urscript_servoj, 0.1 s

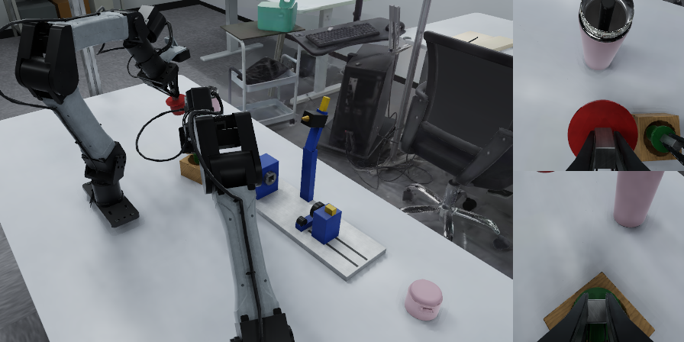R joints 67 143 117 -11 0 0, 258 309 96, 30 74 -60, 92 -39 -1, 14. L joints 30 68 61 -55 11 13, 261 428 197, 50 8 -86, 25 -97 6, 14. Camera -234 -591 692, 50 66 -56, 79 -61 0
servoj([1.1736, 2.4924, 2.0439, -0.1972, -0.0034, 0.0074]) # right
rq_move(219) # right
servoj([0.5323, 1.1806, 1.0632, -0.9543, 0.1851, 0.2187]) # left
rq_move(219) # left

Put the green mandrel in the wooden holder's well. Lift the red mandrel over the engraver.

servoj([1.1737, 2.4939, 2.0124, -0.2033, -0.0024, 0.0109]) # right
rq_move(255) # right
rq_move(254) # left
